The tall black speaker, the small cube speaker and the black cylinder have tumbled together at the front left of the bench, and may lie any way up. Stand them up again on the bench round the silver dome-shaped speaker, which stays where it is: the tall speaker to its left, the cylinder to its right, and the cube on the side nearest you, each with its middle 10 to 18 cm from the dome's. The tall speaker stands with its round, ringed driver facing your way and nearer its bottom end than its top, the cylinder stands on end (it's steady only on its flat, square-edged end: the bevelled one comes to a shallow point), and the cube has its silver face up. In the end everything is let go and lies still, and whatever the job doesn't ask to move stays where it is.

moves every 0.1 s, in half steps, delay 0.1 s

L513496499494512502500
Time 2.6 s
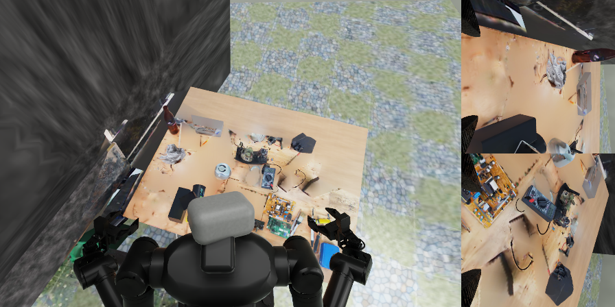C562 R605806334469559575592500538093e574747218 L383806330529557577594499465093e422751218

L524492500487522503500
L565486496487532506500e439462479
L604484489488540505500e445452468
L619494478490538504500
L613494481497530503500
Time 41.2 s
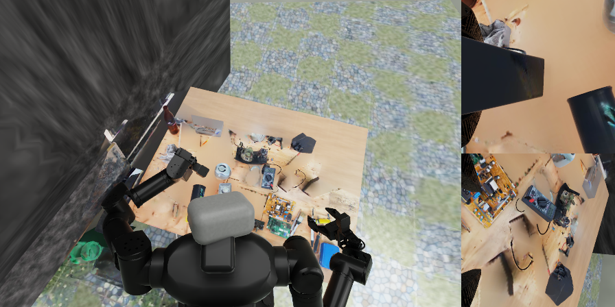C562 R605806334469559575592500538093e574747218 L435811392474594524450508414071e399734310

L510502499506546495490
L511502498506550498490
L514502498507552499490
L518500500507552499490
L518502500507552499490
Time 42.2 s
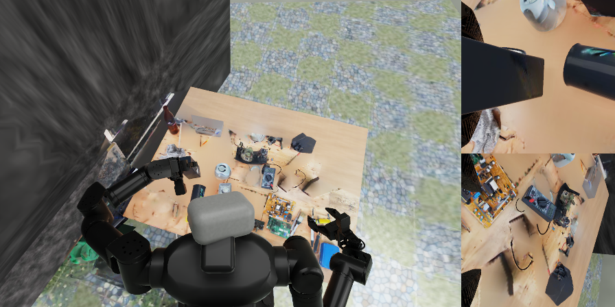C562 R605806334469559575592500538093e574747218 L446811394511589543402516492071e386723307

L527506500503550503490
L528504505504550505490
L527506503504552507490
L527508500502552506490
L527508500501550507490
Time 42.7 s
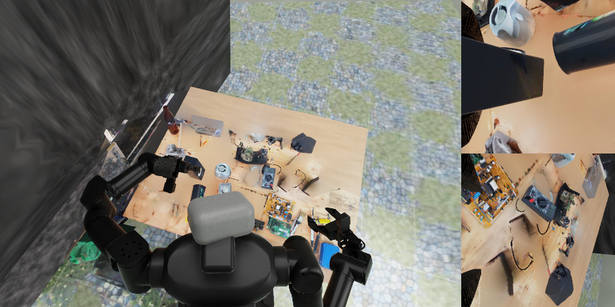C562 R605806334469559575592500538093e574747218 L453813394528588538409511540071e389720312

L523510499499550508490
L523510499501552507490
L517512498499552508490
L517516496497552508490
L517514498497552508490
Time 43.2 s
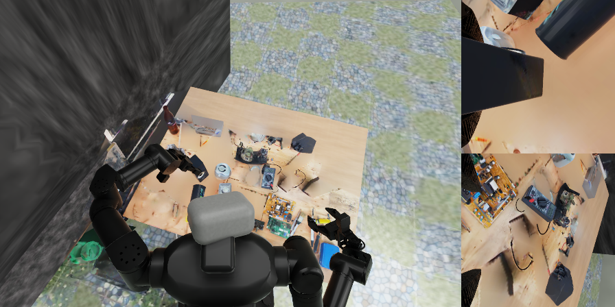C562 R605806334469559575592500538093e574747218 L458815394537590522439506579071e396715320

L513516499497550508490
L507516499497546508490
L505516496494544508490
L500516497495534507490
L500518500497524505490
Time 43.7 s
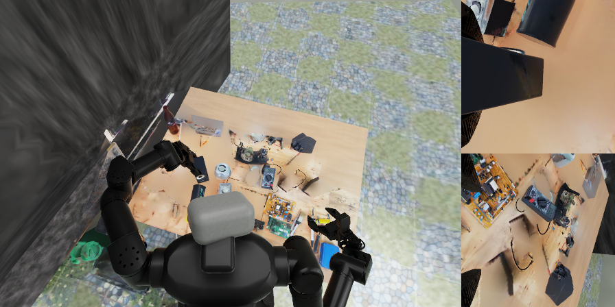C562 R605806334469559575592500538093e574747218 L461818394536593502478506597071e406713327

L499512498497512503490
L499506498
L499504496
L499504496
L499504496
L499504496
L500502497
hold
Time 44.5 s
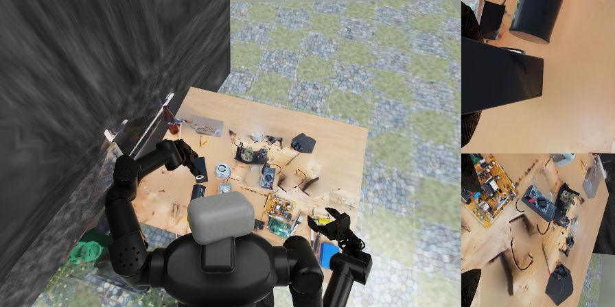C562 R605806334469559575592500538093e574747218 L461820394535594499486507599071e410713328

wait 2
L500506500
L500510500
L502510499
L500510500
L500510500
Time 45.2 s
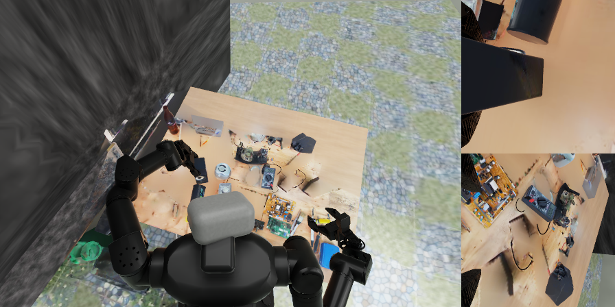C562 R605806334469559575592500538093e574747218 L461821393535594498486507599071e410714328

L500508500
L500500500
hold
hold
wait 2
L500500500500500500522
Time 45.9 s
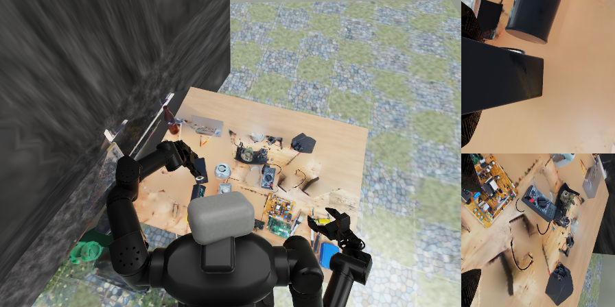C562 R605806334469559575592500538093e574747218 L461822393535594498486507599071e411715328

L500500500500500500522
L500500500500500500519
L500500500500500500509
hold
hold
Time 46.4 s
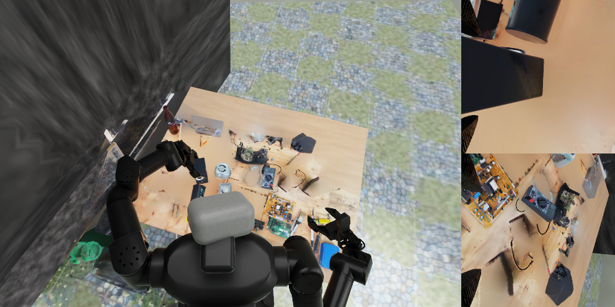C562 R605806334469559575592500538093e574747218 L461822393535594498486507599092e410714328

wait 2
L492480499
L483458502
L470430505
L466416503499498498500
L459398499498486491500
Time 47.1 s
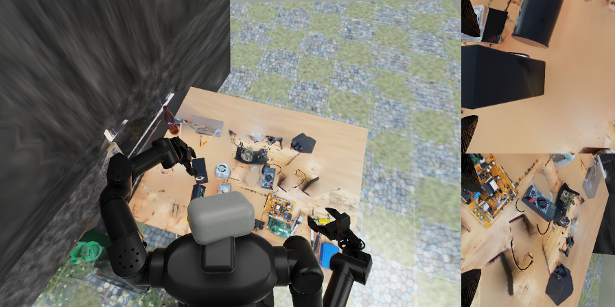C562 R605806334469559575592500538093e574747218 L458812393535593498486508599093e404709326

L451386492498476486500
L444398469498466483500
L446414444496458480500
L455466409493452482500
L465504396495450486500
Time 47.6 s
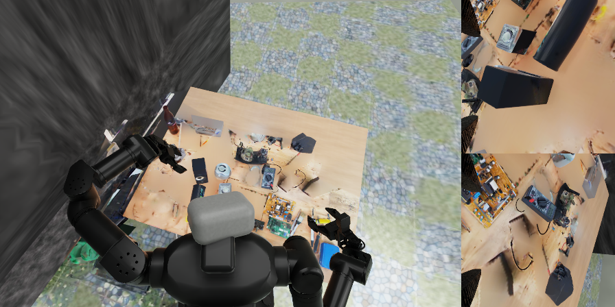C562 R605806334469559575592500538093e574747218 L446789385548588507459515590093e383698312

L481546381492452488500
L489566387492452491500
L504580393492454494500
L510590396493452495500
L521598399493450495500e488536444
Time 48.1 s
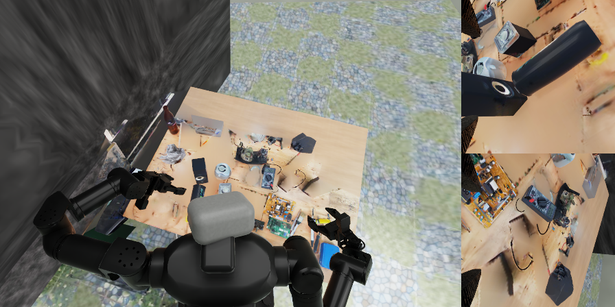C562 R605806334469559575592500538093e574747218 L443801361547584528424522561093e368703289

L524602402492448497500
L534588423493452498500
L537580436494456500500
L538558456497464500500
L532546464496472498500
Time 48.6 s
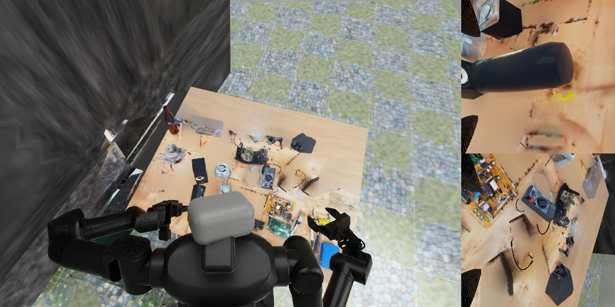C562 R605806334469559575592500538093e574747218 L449822345531584546405523521093e369713282

L520522483499486498500
L507512486
L500504497
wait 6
L506524513
L511548528
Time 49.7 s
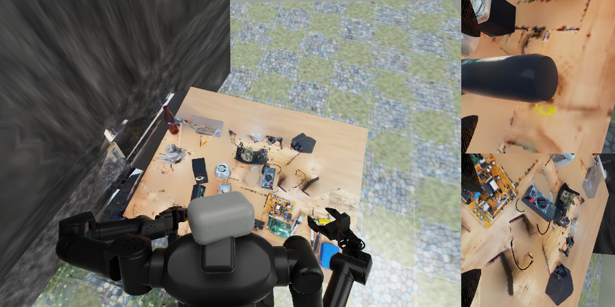C562 R605806334469559575592500538093e574747218 L452827343527584548404524512093e372720284

L513554531
L515550529
L517546528
L517546528
L510534521500500500492
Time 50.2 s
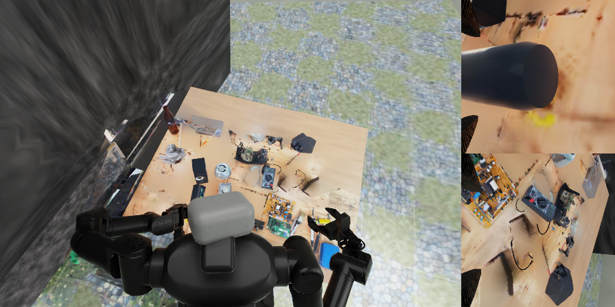C562 R605806334469559575592500538093e574747218 L456840350527584547404524512093e379728290

L508520515500500500492
L502508509500500500468
L503502503500500500471
L501500502499500498479
L501500502499500498486
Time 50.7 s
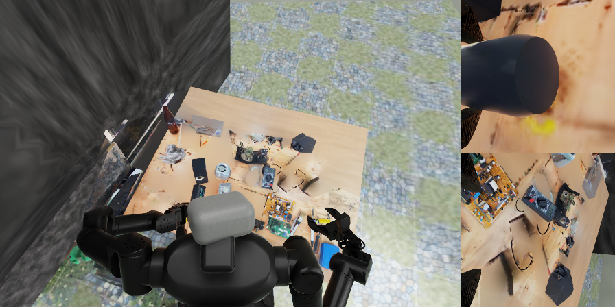C562 R605806334469559575592500538093e574747218 L457844352527584547404524512074e382731293

L500500500500500500486
L500500500500500500486
L500486500
L500472500
L502444506
L504422510
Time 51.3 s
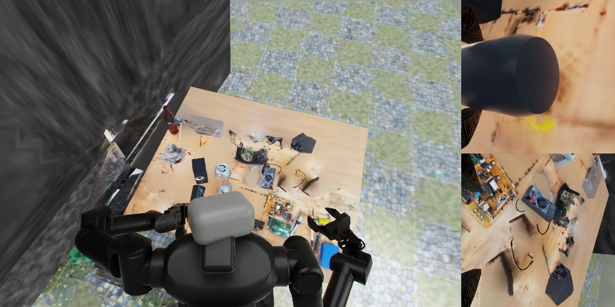C562 R605806334469559575592500538093e574747218 L457841350526585546404524512074e380730292

L503444513
L502476511e494498490
L501494504e498506491
L501496504
L502494506
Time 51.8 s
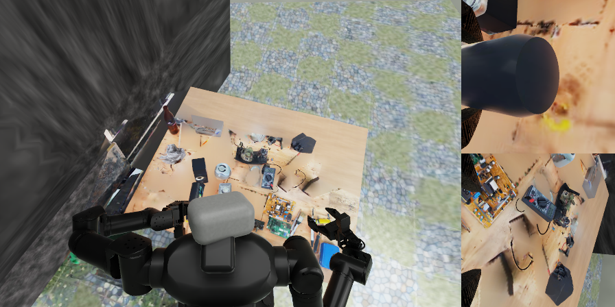C562 R605806334469559575592500538093e574747218 L457833351527584546404524512074e377726290

L502494506
L501496504
L501496504
L500498503
hold
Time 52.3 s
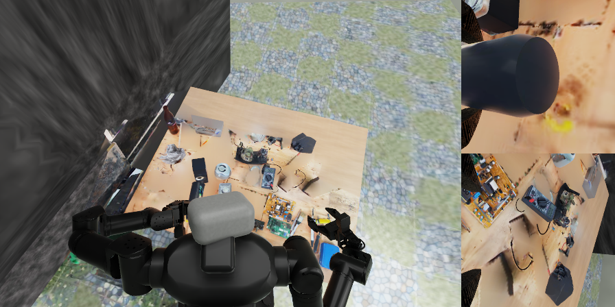C562 R605806334469559575592500538093e574747218 L457833352527584547404524512074e377726290

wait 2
L503492492495494491490
L507484483491486481490
L510476484485480471490
L514474483481474463490
L519466497481472460490
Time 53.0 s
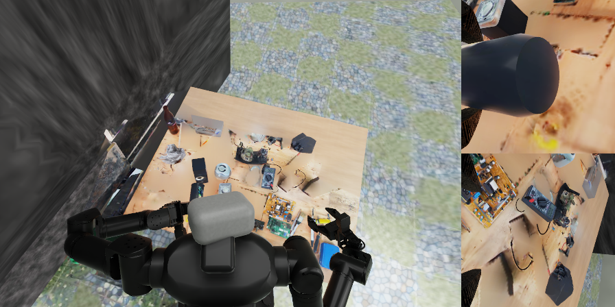C562 R605806334469559575592500538093e574747218 L459829349536583543409541498074e375724287

L527466498477472459490
L532462509479472460490
L539458514477472462490
L547456520476472460490
L553454528476472460490
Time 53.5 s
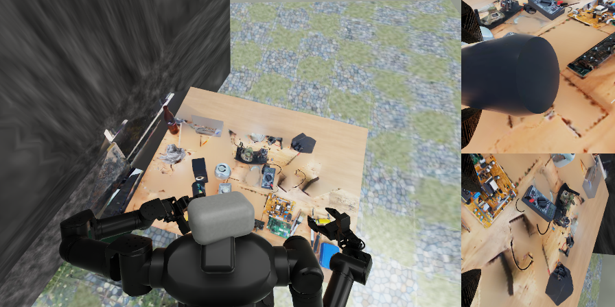C562 R605806334469559575592500538093e574747218 L467819350555574539435567464074e373722285

L561456534474472461490
L567456537474472461490e521532508
L572454546474472461490e526540512
L576456551473472463490
L581458559473470466490
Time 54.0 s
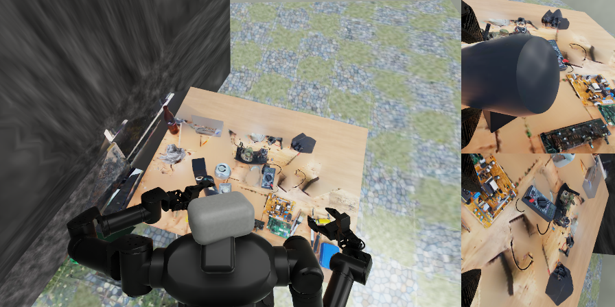C562 R605806334469559575592500538093e574747218 L483809360568562538475570433074e378729288

L585460561471470464490
L591462564471470464490
L589470568470468465490
L592478569471468467490e585566521
L592486569471468467490e597568517
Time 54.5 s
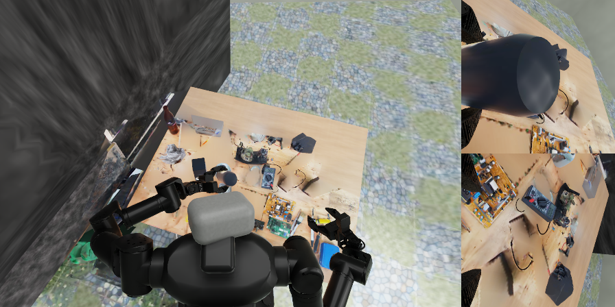C562 R605806334469559575592500538093e574747218 L504801376573552544517549414074e393741295

L588504567470464468490
L582518569469462471490
L574542560469462474490
L564560553469460477490
L542576535474466483490
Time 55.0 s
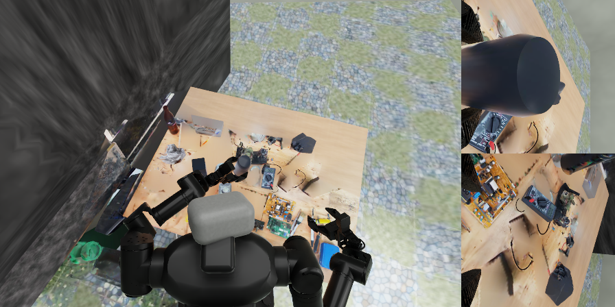C562 R605806334469559575592500538093e574747218 L523807394568548555555516418074e418754299

L530574522481472487490
L513560512486478491490
L511540504492486494490
L505516503497494497490
L508500501
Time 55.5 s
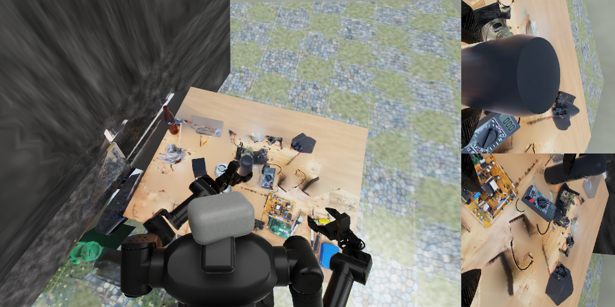C562 R605806334469559575592500538093e574747218 L527824398560551562571501430074e435758297

L508492503
L510492502
L507490502
L507490502
L507492502
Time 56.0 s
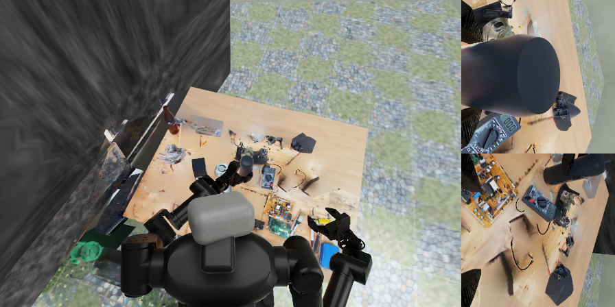C562 R605806334469559575592500538093e574747218 L527824398560551562572501430074e436758297

L504496502
hold
hold
hold
L500506500
L500510500
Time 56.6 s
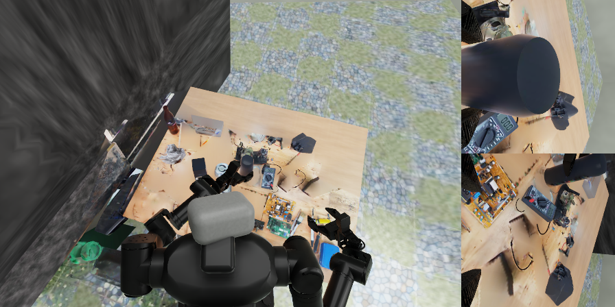C562 R605806334469559575592500538093e574747218 L528823398560550562572500430074e436758298

L500510497
L502510499
L502512499e498494513
L500512497e495492515
L497512500
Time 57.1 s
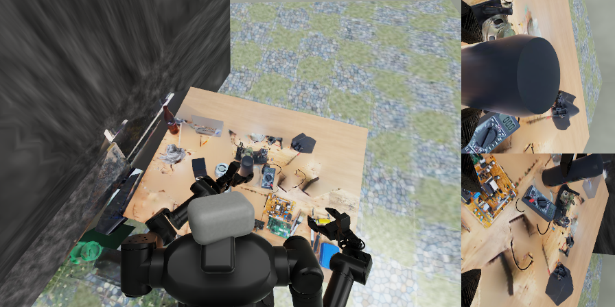C562 R605806334469559575592500538093e574747218 L528825398561550562572500430074e436758299

L496514501
L496518498
L495522497
L500500500500500500490
L500500500
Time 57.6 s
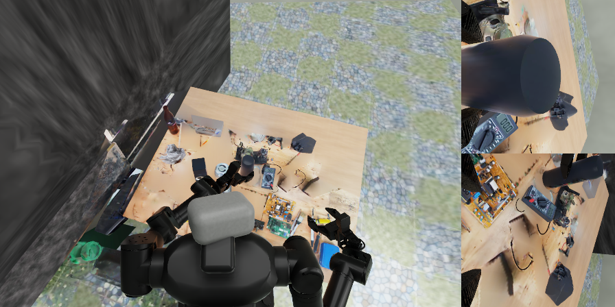C562 R605806334469559575592500538093e574747218 L529825399561548563571500430073e437757300

hold
hold
hold
L499502498500500500520
L499502498500500500520
L499504498500500500517
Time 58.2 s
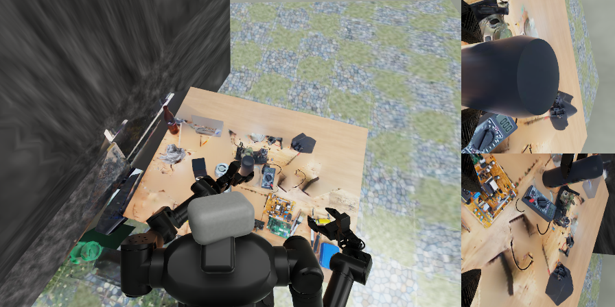C562 R605806334469559575592500538093e574747218 L529825399561548563571500430080e437757300

L499504498500500500508
L499504498
hold
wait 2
L485490486
L472478471
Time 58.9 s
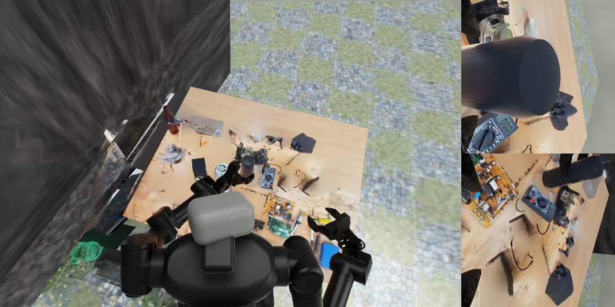C562 R605806334469559575592500538093e574747218 L529825399561548563571500430093e435757299

L452466454
L443456444
L440440441500500497500
L442428442
L460432460
